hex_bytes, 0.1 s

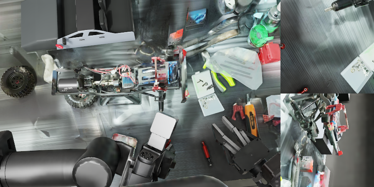R 156 731 88, -58 21 79, 81 0 59, 25. L 18 790 35, 28 91 31, 90 -13 -42, 11. Camera 852, -6 97 23, 100 7 0

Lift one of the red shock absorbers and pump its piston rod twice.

8037E48107F6801806C6082C7F17C47D387682CFFF
